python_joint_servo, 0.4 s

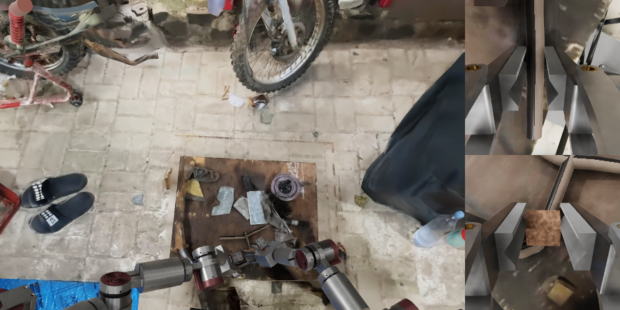R joints 122 -98 -103 -40 22 48 -18, 359 -43 30, 24 40 -88, 64 -75 -17, 28. L joints 48 114 -14 -24 -43 44 -5, 302 3 18, 8 -27 -96, -90 -42 5, 15. Camera 48 2 1450, 43 3 -90, 6 -100 0
right.servo_j([2.137, -1.711, -1.791, -0.695, 0.389, 0.831, -0.316])
right.gripper.move(0.028)
left.servo_j([0.842, 1.996, -0.245, -0.423, -0.743, 0.772, -0.088])
left.gripper.move(0.015)

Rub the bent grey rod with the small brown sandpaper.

right.servo_j([2.231, -1.721, -1.781, -0.559, 0.416, 0.792, -0.348])
right.gripper.move(0.023)
left.gripper.move(0.000)
